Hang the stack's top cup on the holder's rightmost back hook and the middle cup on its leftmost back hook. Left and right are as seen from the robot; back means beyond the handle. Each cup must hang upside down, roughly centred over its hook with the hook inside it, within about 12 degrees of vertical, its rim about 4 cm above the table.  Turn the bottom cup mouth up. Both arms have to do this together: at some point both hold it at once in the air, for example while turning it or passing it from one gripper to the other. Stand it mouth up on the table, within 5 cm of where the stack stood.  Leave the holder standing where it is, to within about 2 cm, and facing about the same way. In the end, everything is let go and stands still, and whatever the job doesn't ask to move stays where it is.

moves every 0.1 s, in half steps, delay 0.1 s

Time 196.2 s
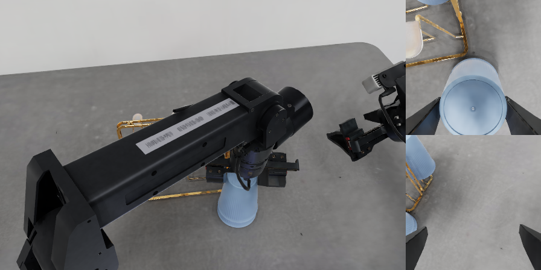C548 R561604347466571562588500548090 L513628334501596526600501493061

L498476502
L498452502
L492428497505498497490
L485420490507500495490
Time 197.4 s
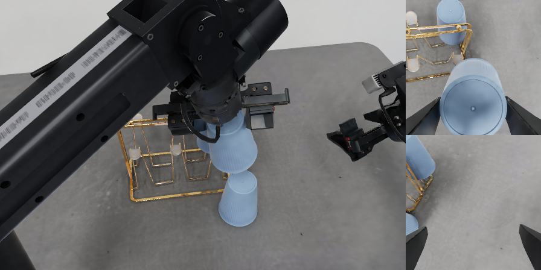C548 R561604347466571562588500548090 L499585336517587547598483496061

L440476543508496501490
L461484530506498499490
L461488530506498499490
L454486537506498499490
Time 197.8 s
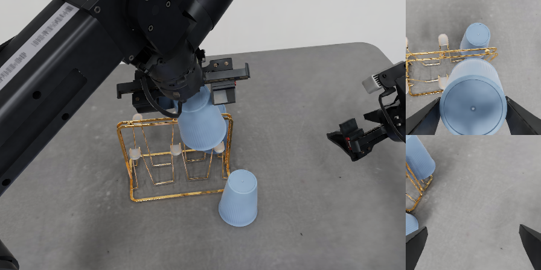C548 R561604347466571562588500548090 L490583342515585550599484499061

L439486549508496501490
L462488532
L465490531506498499490
L455494537504498501490
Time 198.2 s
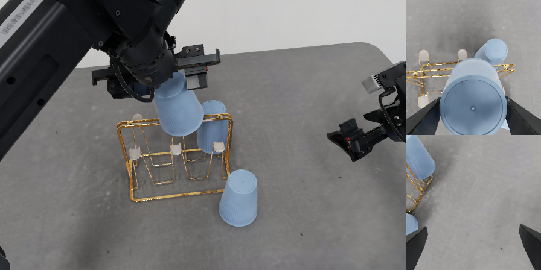C548 R561604347466571562588500548090 L480582348512584552599485502061

L439496549506494501490
L460496534506498501490
L464498535506500501490
L462496536506500501490
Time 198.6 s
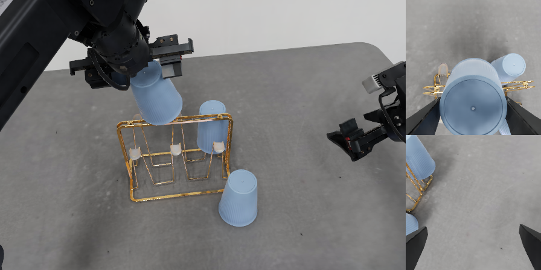C548 R561604347466571562588500548090 L471582355509584554599486505061

L455498539506496501490
L466498533
L478496525504500501490
L482496521
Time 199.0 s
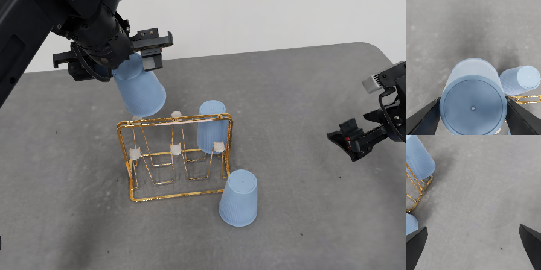C548 R561604347466571562588500548090 L463582361506583555599487508061

L485496518504500501490
L485496516
L488494514
L489496517504500499490
